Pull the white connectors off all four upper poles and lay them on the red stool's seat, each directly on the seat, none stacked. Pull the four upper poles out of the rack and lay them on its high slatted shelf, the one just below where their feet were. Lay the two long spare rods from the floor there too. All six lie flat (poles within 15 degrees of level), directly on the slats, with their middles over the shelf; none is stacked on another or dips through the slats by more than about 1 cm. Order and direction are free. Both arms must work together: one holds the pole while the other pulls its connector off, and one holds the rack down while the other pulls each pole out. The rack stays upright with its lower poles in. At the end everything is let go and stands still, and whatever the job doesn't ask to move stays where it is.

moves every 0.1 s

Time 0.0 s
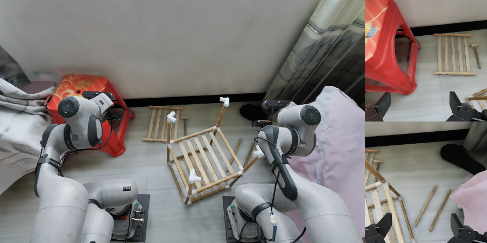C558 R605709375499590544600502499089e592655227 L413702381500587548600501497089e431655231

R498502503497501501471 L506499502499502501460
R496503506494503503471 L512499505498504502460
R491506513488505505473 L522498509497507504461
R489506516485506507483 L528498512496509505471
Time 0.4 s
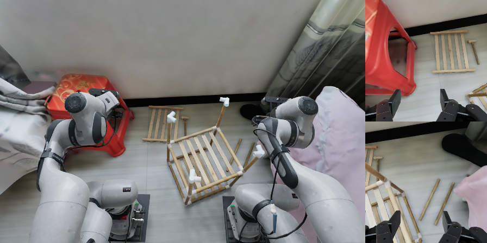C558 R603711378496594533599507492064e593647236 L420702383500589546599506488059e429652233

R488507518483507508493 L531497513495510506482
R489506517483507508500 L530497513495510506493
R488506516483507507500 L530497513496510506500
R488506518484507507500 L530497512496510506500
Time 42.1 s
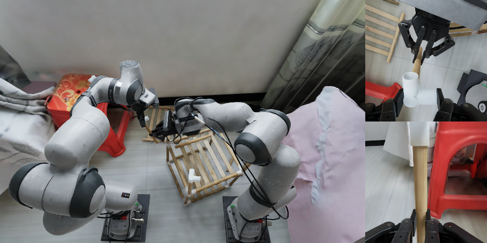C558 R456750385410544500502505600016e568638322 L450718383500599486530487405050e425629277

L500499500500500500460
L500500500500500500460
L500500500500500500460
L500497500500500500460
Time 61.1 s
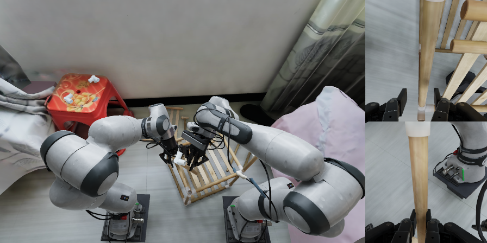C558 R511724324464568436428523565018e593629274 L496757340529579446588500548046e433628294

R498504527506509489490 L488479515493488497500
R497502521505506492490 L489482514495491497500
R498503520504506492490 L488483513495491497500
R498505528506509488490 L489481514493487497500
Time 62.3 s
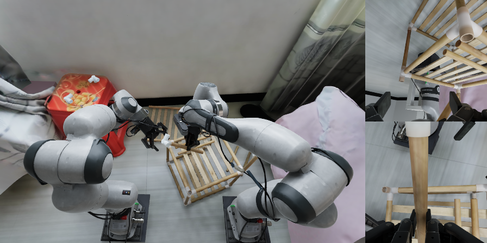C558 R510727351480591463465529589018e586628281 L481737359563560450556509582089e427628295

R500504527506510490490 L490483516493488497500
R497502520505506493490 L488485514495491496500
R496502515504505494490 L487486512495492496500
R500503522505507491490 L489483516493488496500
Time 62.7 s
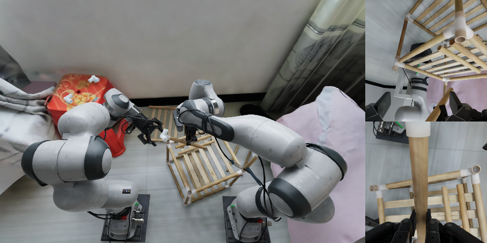C558 R511728360487595472479526594018e584628284 L476730365573553456543514589089e426628296

R498502518504504494490 L488485513495490497500
R496503515502504495490 L487485512495491497500
R500503519504507493490 L491483516493489497500
R497502522506507492490 L483478520493486495500
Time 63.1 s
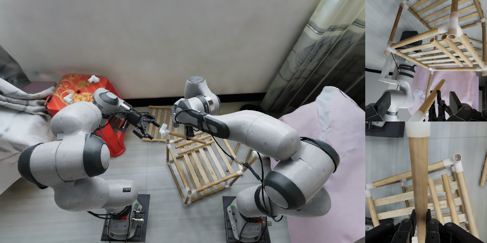C558 R511729368495597478490522597018e582628289 L470723372582545465528521594089e424628296

R496503519505506493490 L482480518493487495500
R499502517504505494490 L488482517493487495500
R499502515503504494490 L490483515493488495500
R498501510502503496490 L493490509496493497500
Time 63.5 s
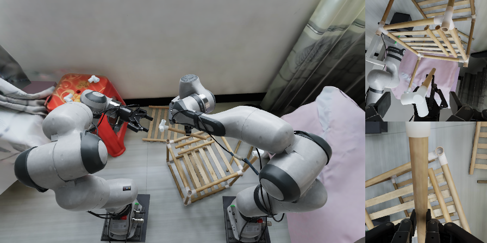C558 R511730374502599483500517599018e580628294 L464716378590537477512529595089e422628296

R498501507502502497490 L496491508496494498500
R499500507502502498490 L497490510495493497500
R498501508502502498490 L495490510496492497500
R497502507 L496493505497494498500
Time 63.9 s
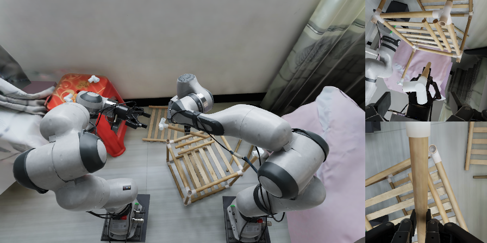C558 R511730377505599486503514599018e579629296 L463713382593533484504535594089e422628295

R498502507501501498490 L499494504498495498500
R498501507502502497490 L498495505498495498500
R498501507502502497490 L497496506497496498500
R498501507501502498490 L499497503
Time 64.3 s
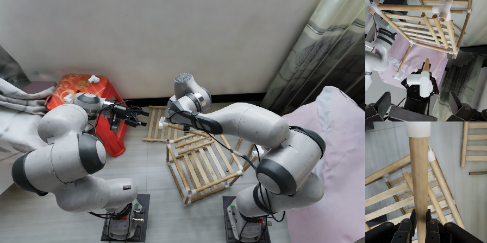C558 R511730379508599488507512599018e579629298 L462711384594531488499538592089e422628294

R499501508501502497490 L501499501
R498501506
R498501503
hold
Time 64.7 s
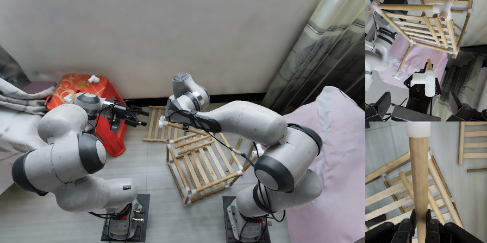C558 R511730381510599488509511599018e578629300 L462711384595530488499538592089e422628294

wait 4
L506502500
L512505499
L522509499
L526511498
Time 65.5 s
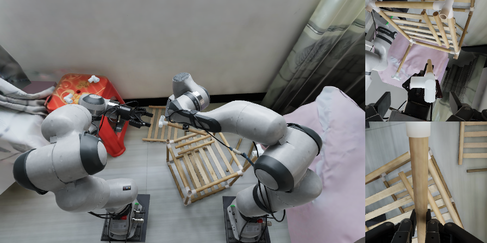C558 R511730381510599488508511599018e578629301 L468714383595530488500539592089e422628294

L525510497
L520509498
L514506498500499501460
L513505499500499501460
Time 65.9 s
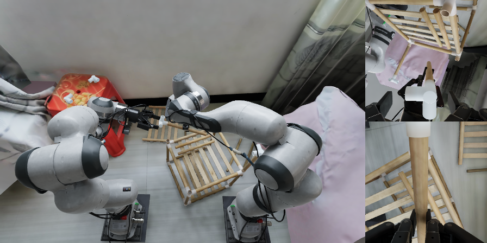C558 R511730381510599488508511599018e578629301 L476717382595530488499539592080e424628294

L507503499500499500460
L502501500500499500460
L498500500500500500460
L499500500500500500460
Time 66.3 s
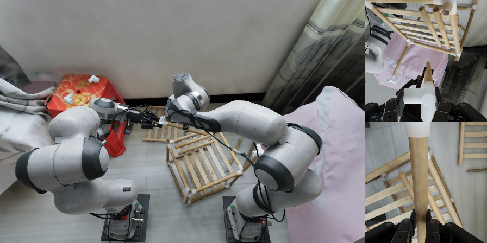C558 R511730381510599488508511599018e578629301 L478717382595530489499539592048e424628293

L499500499500500500460
L499500499500500500460
L496499499500500500460
L493498499
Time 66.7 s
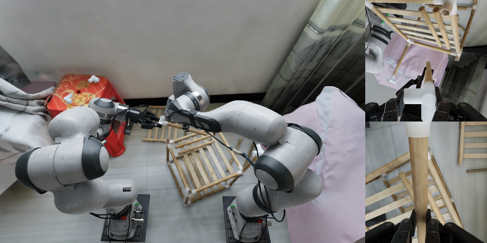C558 R510730381510599488508511599018e578629301 L477717382595530489499539592048e424628293

L488496500
L485495501
R504501500 L483495501
R504502500 L485495501
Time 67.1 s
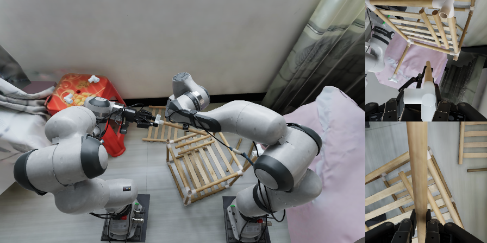C558 R511731381510599488509511599018e578629301 L472716383595530489498538592048e423628293

L493497500
R497499499 L496499501
R498499499 L494499501
L493498501
